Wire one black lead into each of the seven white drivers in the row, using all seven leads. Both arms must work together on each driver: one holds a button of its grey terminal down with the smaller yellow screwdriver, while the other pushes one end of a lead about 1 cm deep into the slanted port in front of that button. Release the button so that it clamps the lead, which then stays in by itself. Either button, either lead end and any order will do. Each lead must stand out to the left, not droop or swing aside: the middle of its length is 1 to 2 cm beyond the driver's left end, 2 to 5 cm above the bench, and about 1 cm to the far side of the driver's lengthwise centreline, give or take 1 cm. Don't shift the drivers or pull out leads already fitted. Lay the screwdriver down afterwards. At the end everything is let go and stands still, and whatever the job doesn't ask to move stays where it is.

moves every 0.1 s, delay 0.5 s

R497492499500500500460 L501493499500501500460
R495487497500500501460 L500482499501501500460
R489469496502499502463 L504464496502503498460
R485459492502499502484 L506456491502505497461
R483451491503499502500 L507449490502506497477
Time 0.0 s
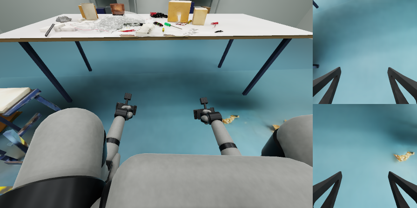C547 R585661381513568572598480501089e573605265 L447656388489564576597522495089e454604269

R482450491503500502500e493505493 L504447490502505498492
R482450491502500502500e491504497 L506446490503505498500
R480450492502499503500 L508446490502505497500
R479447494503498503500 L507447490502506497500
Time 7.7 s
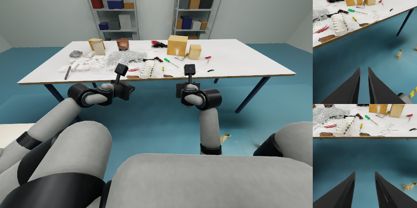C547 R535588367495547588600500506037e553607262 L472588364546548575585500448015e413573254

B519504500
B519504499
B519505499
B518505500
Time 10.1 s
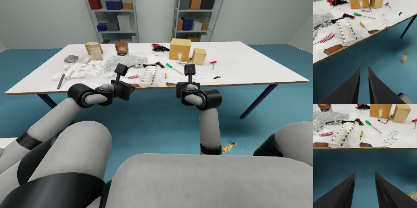C546 R535589367494547588600500507037e554608262 L472588363545548575586500449015e414574253

B519505499
B519505500
B518505500
B518504499
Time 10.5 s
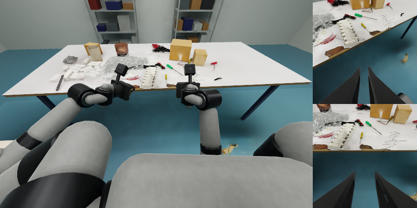C546 R533589368494547588600500507037e552609263 L471589364545548575586500448015e412574254

B518504499
B518504499
B518504499
B519505500
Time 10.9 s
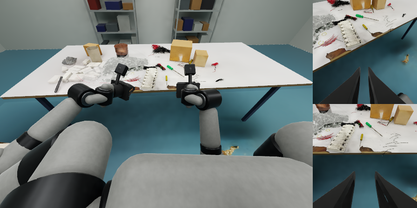C546 R535590368494547588600500506037e553609262 L472589364546548575586500448015e413574254

B519505500
B519505499
B519504499
B518504500
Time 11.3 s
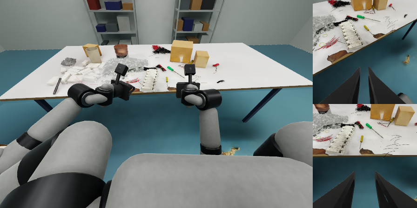C546 R533589369494547588600500507037e552609264 L471589366545548575586500448015e412574256

B518504500
B518504499
B518505499
B518505499
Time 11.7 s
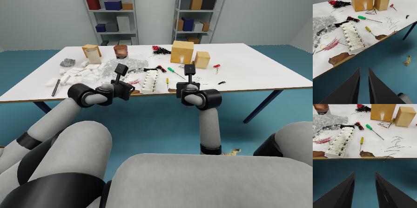C547 R531589361495547588600500506037e549608256 L469588358546548575585500448015e409574248

B518505499
B519504500
B519504500
B519504499
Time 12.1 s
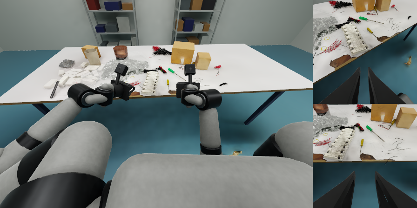C547 R536587368494547588600500507037e555606263 L474587364545548575586500449015e415572254

B519504499
B518505499
B518505499
B518505500
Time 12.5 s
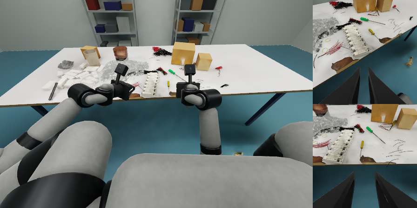C547 R533587369494547588600500507037e552606264 L471587365545548575586500449015e412572255

B518504500
B519504499
B519504499
B519504500
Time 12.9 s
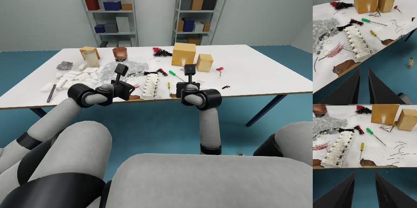C547 R534590366494547588600500506037e553609260 L472589362546548575586500448015e413574252

B518505499
B518505499
B518505500
B518504500
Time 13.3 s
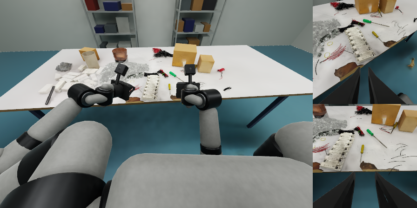C546 R536588369494547588600500507037e554607264 L473588365545548575586500449015e414573255

B518504499
B519504499
B519504499
B519504500
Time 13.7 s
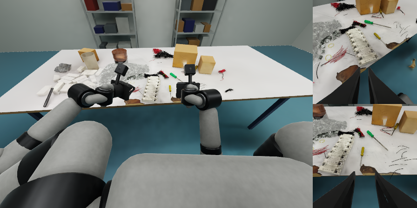C547 R531588369493547588600500507037e551607264 L469587365545548576586500449015e411572254

B518505500
B518505499
B518505499
B518504499
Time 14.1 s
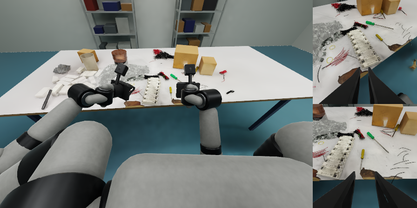C547 R534591366494547588600500507037e553610261 L472590362545548576586500449015e413575251

B519504499
B519504500
B519504500
B518505499
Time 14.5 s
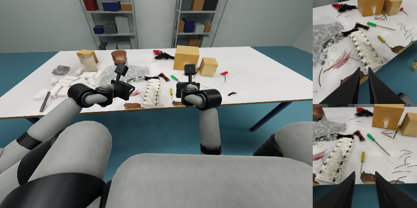C546 R534589367494547588600500507037e554608262 L472589362545548576586500449015e414574252

B518505499
B518505500
B518504500
B519504499
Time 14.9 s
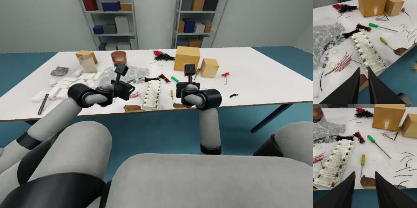C547 R533591367494547588600500507037e552610262 L471590363545548575586500449015e412575253

B519504499
B519504499
B518505499
B518505499
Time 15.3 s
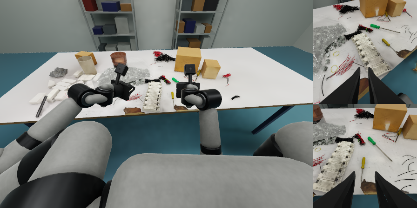C547 R534590366493547588600500507037e553609261 L471589362545548576586500449015e413574252

B518505500
B518504500
B519504499
B519504499
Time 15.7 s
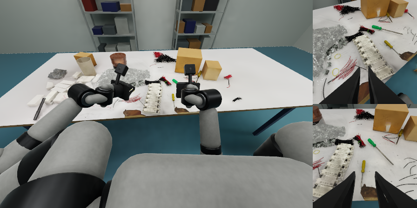C546 R534590368493547588600500508037e553609263 L471590363545548576586500449015e413575252

B519504500
B518505500
B518505499
B518505499
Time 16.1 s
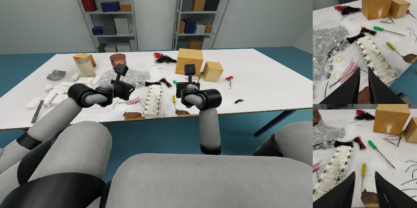C547 R533590366493547588600500508037e553609262 L471589362545548576586500449015e413575251

B518504499
B519504500
B514503500
B509502500
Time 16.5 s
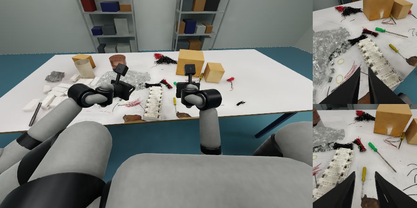C546 R533588368494547588600500507037e553607263 L471588363545548576586500449015e413573253

hold
hold
hold
hold
